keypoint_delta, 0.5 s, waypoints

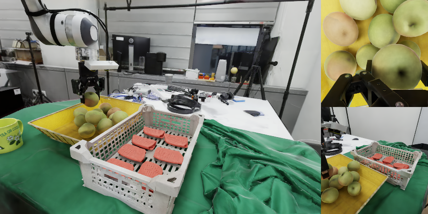R -299 225 663, -2 100 -3, -53 -3 -85, 70. Camera 357, 2 34 94, 100 -5 0

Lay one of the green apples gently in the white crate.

R547455425462500462503496530
